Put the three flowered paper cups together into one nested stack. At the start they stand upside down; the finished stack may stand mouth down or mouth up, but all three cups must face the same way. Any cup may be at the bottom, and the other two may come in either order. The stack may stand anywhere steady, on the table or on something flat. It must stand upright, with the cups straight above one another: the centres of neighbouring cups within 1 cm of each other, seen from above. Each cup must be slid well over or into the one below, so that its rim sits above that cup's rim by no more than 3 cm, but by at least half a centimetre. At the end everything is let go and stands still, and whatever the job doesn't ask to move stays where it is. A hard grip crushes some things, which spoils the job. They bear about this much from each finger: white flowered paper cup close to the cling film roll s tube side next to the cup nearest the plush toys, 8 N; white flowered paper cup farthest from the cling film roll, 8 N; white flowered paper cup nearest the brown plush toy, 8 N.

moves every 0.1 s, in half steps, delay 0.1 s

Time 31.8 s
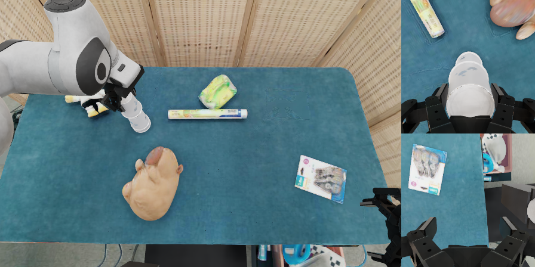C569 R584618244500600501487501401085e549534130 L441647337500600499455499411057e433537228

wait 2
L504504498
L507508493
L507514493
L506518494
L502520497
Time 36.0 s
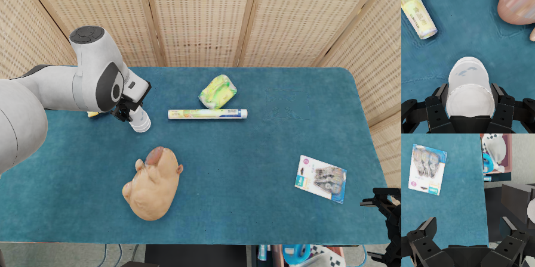C569 R584618244500600501487501401085e549534130 L442665337500600498455499411059e434542236

L500500493503500499525
L500492493503500499516
L500472493503500499508
L500452493
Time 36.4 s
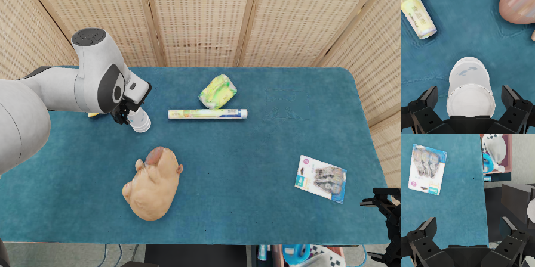C569 R584618244500600501487501401085e549534130 L442666337500600498455499411085e434543236

L500420493
L499396490
L501388484
L500390481
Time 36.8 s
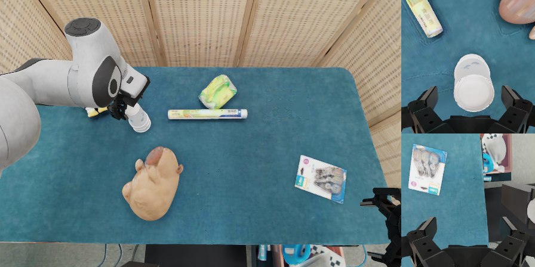C569 R584618244500600501487501401085e549534130 L442658339500600500455500411085e434540233

L501412479
L501434479
L501462479
L502480482
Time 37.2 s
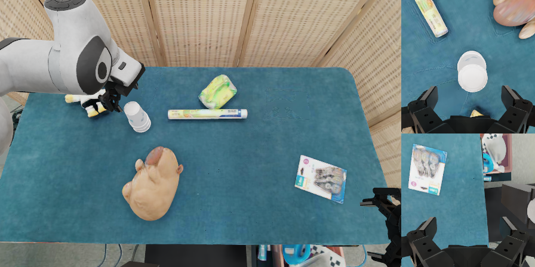C569 R584618244500600501487501401085e549534130 L442645339500600501455501411085e433537228

L502490482
L502494482
L502492482
L502492482
L501492484
L501492484
L501492484
L501492484
L502492482
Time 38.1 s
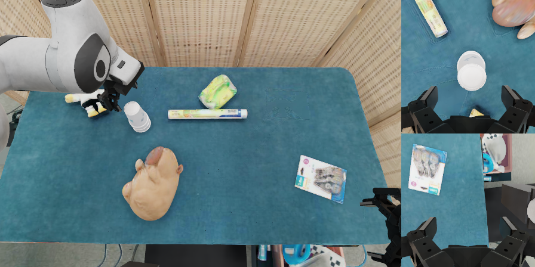C569 R584618244500600501487501401085e549534130 L442645338500600501455501411085e433536227

L502492485
L503492488
L502494489
L504494490
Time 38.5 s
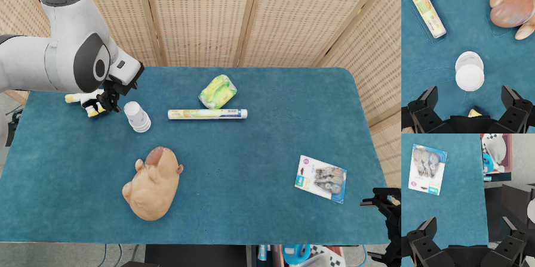C569 R584618244500600501487501401085e549534130 L442644337500600500455500411085e433536227

L504496490
L504496490
L503496492
L503496492
L503496492
L503496492
L503496492
L503498492
L503498492
L503500492
L503502495
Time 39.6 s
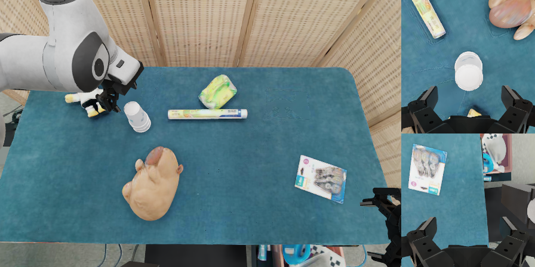C569 R584618244500600501487501401085e549534130 L442643337500600499455499411085e433536226

L503502495
L503502495
L503502495
L503502495
L503502495
L503502495
L502502497
hold
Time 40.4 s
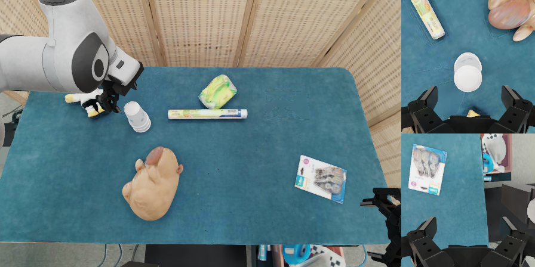C569 R584618244500600501487501401085e549534130 L442644336500600499455499410085e433536226

hold
hold
hold
hold
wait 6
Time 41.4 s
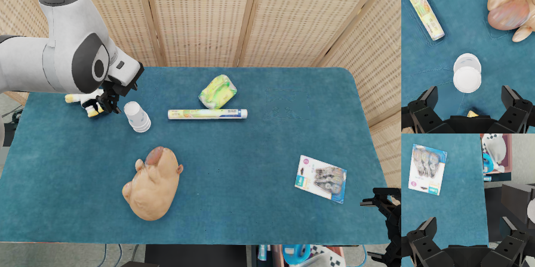C569 R584618244500600501487501401085e549534130 L442644336500600499455499411085e433536226

hold
hold
hold
hold
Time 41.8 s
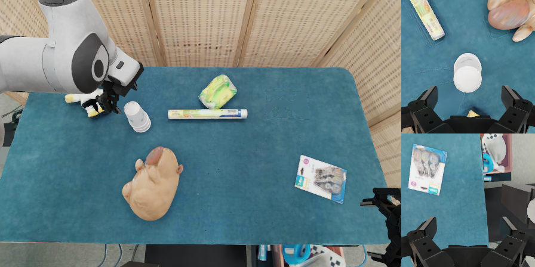C569 R584618244500600501487501401085e549534130 L442644336500600499455499411085e433536226

done
